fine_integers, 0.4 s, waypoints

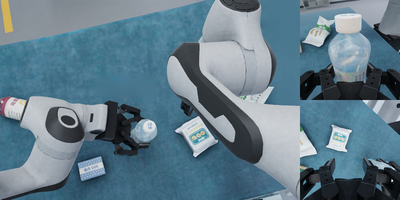R 349 -183 224, -20 18 -96, -48 84 25, 55. L 338 -45 114, -31 -79 -53, -93 37 -1, 51. Camera 140 8 1010, 31 -10 -95, -31 -95 0
34923,-18324,22412,7714,-28767,-3366,5488,33795,-4485,11359,12418,-18338,6996,5087

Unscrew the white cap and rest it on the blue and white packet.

31006,-7689,24089,5361,-30929,-183,5967,30733,-3608,9564,12111,-16104,8530,1164
